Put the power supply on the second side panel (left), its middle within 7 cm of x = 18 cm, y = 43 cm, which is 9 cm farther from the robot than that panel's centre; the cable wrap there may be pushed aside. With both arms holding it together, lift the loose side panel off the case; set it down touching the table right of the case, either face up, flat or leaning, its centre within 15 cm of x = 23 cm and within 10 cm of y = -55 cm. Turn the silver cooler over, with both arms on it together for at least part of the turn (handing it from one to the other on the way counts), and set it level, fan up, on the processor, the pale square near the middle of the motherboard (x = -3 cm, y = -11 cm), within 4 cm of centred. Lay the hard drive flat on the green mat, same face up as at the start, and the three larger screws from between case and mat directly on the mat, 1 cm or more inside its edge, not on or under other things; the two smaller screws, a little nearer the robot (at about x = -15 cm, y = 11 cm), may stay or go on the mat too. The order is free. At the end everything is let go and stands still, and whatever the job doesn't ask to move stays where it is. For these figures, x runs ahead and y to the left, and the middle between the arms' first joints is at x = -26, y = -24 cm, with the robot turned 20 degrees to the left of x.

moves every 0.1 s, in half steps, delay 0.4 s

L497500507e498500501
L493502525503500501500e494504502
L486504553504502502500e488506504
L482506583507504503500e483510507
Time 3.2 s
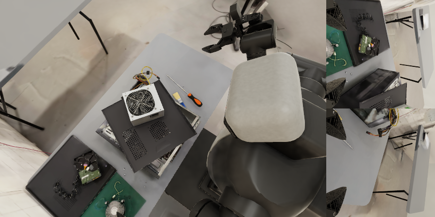C570 R544688411421559516519499598093e609682327 L444691214456559568583498555093e553671181

L485506608507506503500e478512508
L490506626508506502500e475514510
L500506644508508502500e472514512
L513506656508510502500e470514513
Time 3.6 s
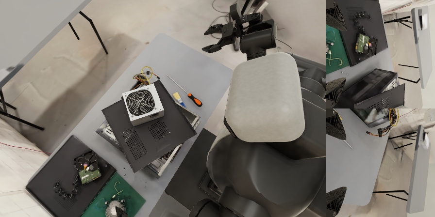C570 R544688411421559516519499598093e609682327 L441692220455558569583498556093e551672181

L528504663507512500500e469514514
L544504662506512498500e467514516
L560500658503512498500e470514516
L578502648502512499500e471512515
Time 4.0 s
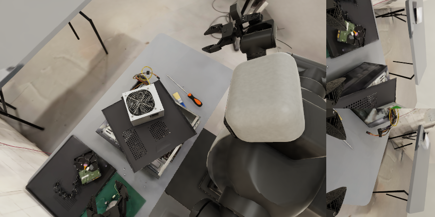C570 R544688411421559516519499598093e609682327 L439694245456554572584496554093e546674184

L589498636500514500500e476510514
L601502618496516498500e476510514
L601498600496516501500e475508513
L600496584495514503500e480506509
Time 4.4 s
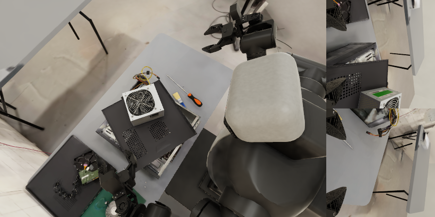C570 R544688411421559516519499598093e609682327 L447695275460552575587495550093e540677186

L596498565494514502500e484504509
L586498550496514501500e486504507
L568498535497510502500e489502505
L552498522497508502500e492502503
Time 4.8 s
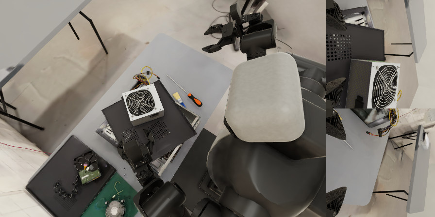C570 R544688411421559516519499598093e609682327 L465696296466555576590496543093e536679189

L535498515498506501500e495502503
L513496508e497500502
L504498502
hold
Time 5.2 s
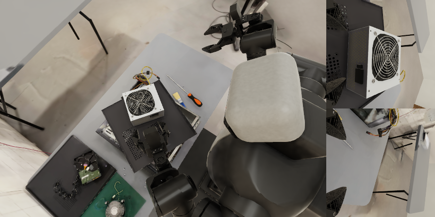C570 R544688411421559516519499598093e609682327 L480696305471557577593499537093e533679190

hold
hold
R491502494488502511500 L495500506
R480504489476504521500 L488502511
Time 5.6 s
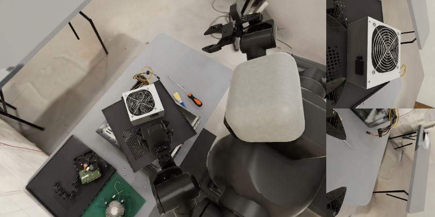C570 R544688411421559516519499598093e609682327 L483696306472557577594500535093e533680191

R478506489471506528500 L483504514
R478504489471506528500e501500497 L484504516
R478506489471508528500e509500496 L485504517
R485510489470506523500 L487504516
R481510486469506526500 L486504515
R478504489471506528500 L486502515e474502511
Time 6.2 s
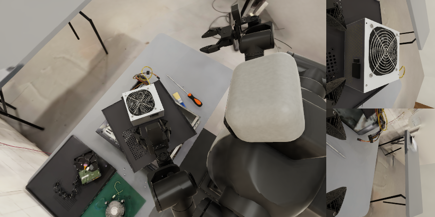C570 R540689409413548509520518596093e605683326 L480696308471557577594500535093e531680193

R478504489471506528500e492502491 L492502520500498500500e477504516
R477504492471506528500e499502491 L490502521498494501500
R482512488469506526500 L504500527
R480510489469506526500 L505496528502498499500
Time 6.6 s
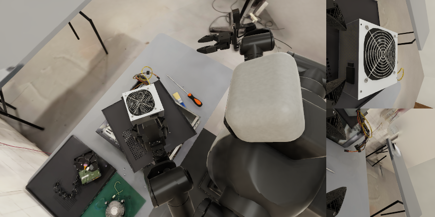C570 R536690406406533504518542589093e603683325 L478697311472557577594499535093e528681196

R478504489471506528500e503502486 L502498528501496502500
R480504489469506526500e523500487 L504500527
R485514486468506524500 L505500528502498499500e486504522
R484514487471506525500 L504498527502496499500e486502522
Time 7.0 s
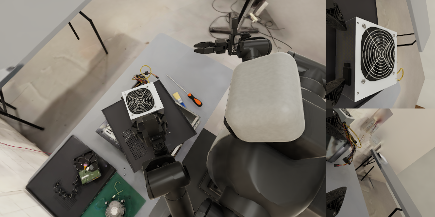C570 R531691404401514503511562577093e601684323 L477697315470558576593500537093e526683201

R480514485472490509500 L498498526
R479516480475472493500 L502498528500496500500
R478502489482468488500 L504500527
R475504488480468489500e531472590 L505498528502496499500
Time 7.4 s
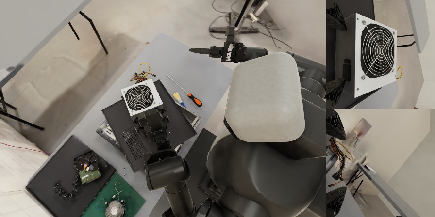C570 R527691402400495507500578562093e602684322 L477697320468558575592500540093e525684206

R476506487480466489500e527466596 L502500528
R481512486481466486500 L505498528502496499500e482500520
R475510485479468488500 L505498528e476500519
R475508485479468488500 L498500526498496501500
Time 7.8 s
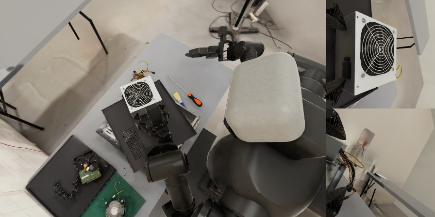C570 R523693398400497490493588547093e606681332 L477697325465558574591500542093e525684211

R475508485479466488500 L499500527
R476510487479466488500 L503498529502498499500e488500521
R452482473481466486500 L511470478e496500491
R426452456481466486500e431438569 L518446424
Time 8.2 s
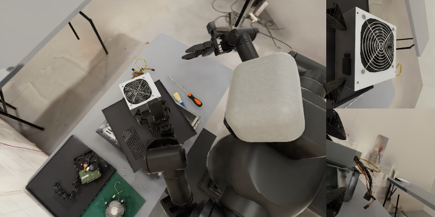C570 R519695395405502468491595531093e608673351 L478697330463558573589500545093e523685214

R446456472491480494500e455460541 L505456441
R485490496499494496500 L496484481
R503504501
hold
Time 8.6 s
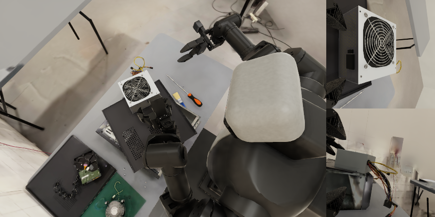C570 R511693390416502446494599514093e600663367 L481694329464558573589500545093e523685217

hold
hold
hold
R494502495e496498501
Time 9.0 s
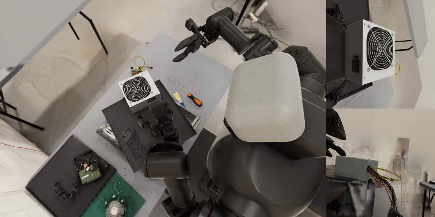C570 R507689388419503441495599511093e596658371 L481690324462557573589500546093e525685215

R475506478496496501500e484498501
R454512459491492501500e468494503
R433516442490490500500e455492505
R425518437491490497500e449490504
R425520440492492496500e446486503
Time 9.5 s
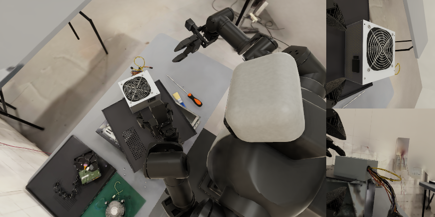C570 R506689387419502441495599510093e595658371 L481691324462557573589500546093e525685215

R429520450493496493500e448486502
R439522462494498492500e455486502
R454516476498500494500e462486502
R473514485e478492500
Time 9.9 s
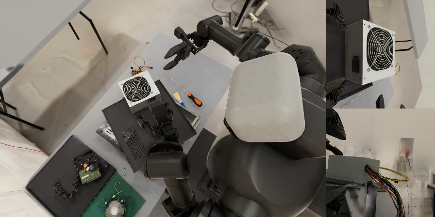C570 R493692377423498437495600504093e587657372 L481690324462557573589500546093e525685215

R488506494e488496501
R495502496
hold
hold
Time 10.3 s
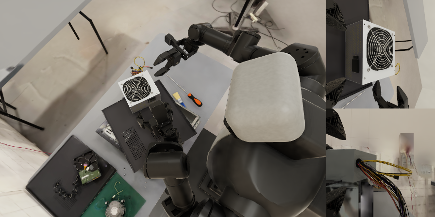C570 R482696370423500436499600500093e579654372 L481690324462557573589500546093e525685215

hold
hold
hold
hold
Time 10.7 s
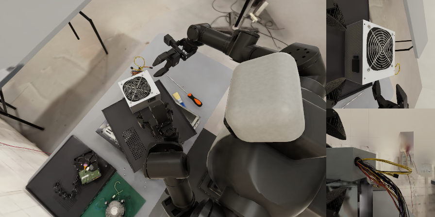C570 R481696370423500436500600501093e578654372 L481690324462557573589500546093e525685215

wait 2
R495502489
R488504479
R486504476
R484502480
R480500482 Le476496490
R477498482 Le470496484
R477498482 L489504495
R483498485
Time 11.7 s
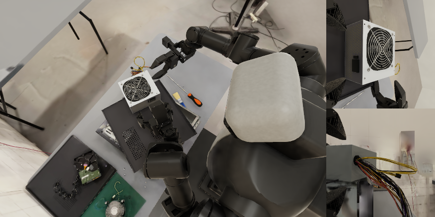C570 R478697366423500436500600501093e578656371 L481690324462557573589500546093e525685215

R492498491499500498460
R499500498499500498460 Le480496492
R500500500498500501460 Le480496492
R500500500498500501460 L496502498
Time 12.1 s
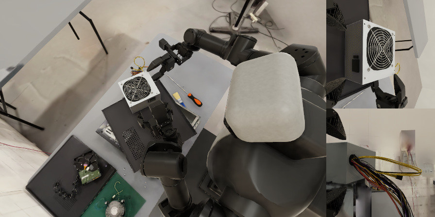C570 R474697363423500436500600501093e576657369 L481691324463557573589500546093e522684213

R500500500500500500460
R500500500500500500460
R502490499505500504490 L498488494497508499500
R504480495511500505490 L496476488494518502500
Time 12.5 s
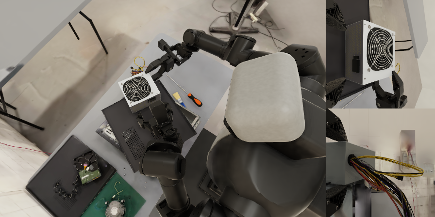C570 R473697362423500436500600500082e576657369 L481691324462557573589500546093e520684212

R497468495520492511490e519488516 L488462486495520503500e409478502
R488462496526484516490e493468525 L484464484493520505500
R480458492530480518490 L475472478491518504500
R480458489531480520490 L479468483492520503500e400452482
